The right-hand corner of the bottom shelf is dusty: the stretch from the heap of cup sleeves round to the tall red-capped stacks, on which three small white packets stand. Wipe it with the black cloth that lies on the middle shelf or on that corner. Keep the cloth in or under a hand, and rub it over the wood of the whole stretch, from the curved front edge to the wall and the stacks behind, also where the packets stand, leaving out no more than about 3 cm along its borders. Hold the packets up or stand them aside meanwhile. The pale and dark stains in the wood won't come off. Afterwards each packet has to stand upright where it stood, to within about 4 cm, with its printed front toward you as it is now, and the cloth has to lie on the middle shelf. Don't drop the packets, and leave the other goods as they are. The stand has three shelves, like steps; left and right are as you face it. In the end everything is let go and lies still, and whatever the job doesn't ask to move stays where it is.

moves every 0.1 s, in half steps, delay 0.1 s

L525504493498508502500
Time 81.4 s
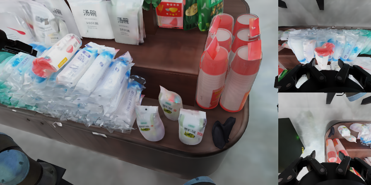C551 R587609324515589544406500533087 L373609397515588546405499532087

L548508486497514505500
L593514475494526509500
L616518468490534512500
L639522461489540515500
L639522461489540515500
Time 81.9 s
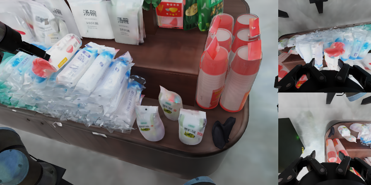C551 R587609324515589544406500533087 L393613391517591538414495550087

L643522461489540515500
L641522461489542515500
L643522459489542515500
L641522459489542515500
L641522461489540515500
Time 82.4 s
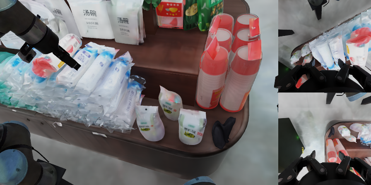C551 R587609324515589544406500533087 L426618382516596524436492576087

L641522461489542515500
L641522461489542515500
L641524459489542515500
L641528459489542515500
L639530460489542515500
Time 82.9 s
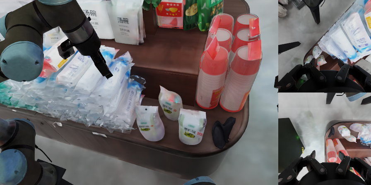C551 R587609324515589544406500533087 L458623373510599511465494593087

L638540464489542515500
L634550465489544517500
L630566467491542514500
L624572469492540512500
L617586474495530505500
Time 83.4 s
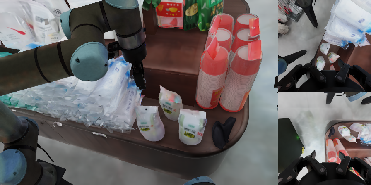C551 R587609324515589544406500533087 L491637365500600500501500600087

L614592477498526502500
L604606481500522500500
L598610482500524500500
L589618486500522500500
L585620487500522500500
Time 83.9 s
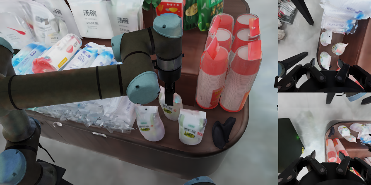C551 R587609324515589544406500533087 L512659361500600500518500598087

L581622488500522500500
L581622488500522500500
L567602490500518500500
L554580493500514500500
L528542496500506500500
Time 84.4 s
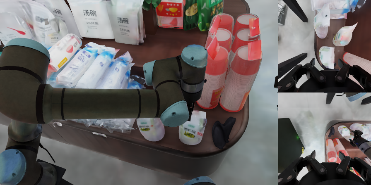C551 R587609324515589544406500533087 L529684359500600500533500594087

L514518497
hold
hold
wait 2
L500526500
L500550502
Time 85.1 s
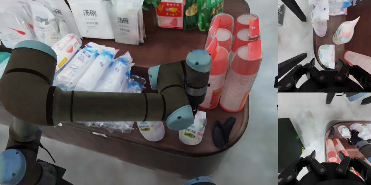C551 R587609324515589544406500533087 L530686358500600500533500594087

L500572502
L498574502
L498568502
L498560502
L498550502
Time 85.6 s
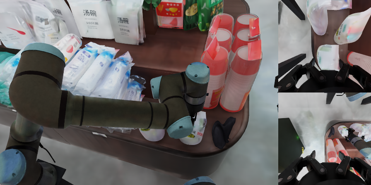C551 R587609324515589544406500533087 L530701358500600500533500594087

L496546503
L496528503500498500460
L498512502500498500460
L498502500500498500460
L496502501500500502460
